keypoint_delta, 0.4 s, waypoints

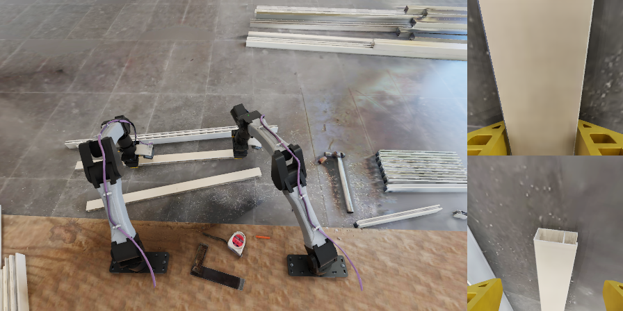R -3 862 643, -27 95 17, 9 20 -98, 69. L -471 915 610, 0 100 -1, 8 -1 -100, 40. Camera 910, -1 82 57, 100 2 0

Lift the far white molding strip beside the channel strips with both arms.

R485546503502502495501499504 L501498500497501540503500460
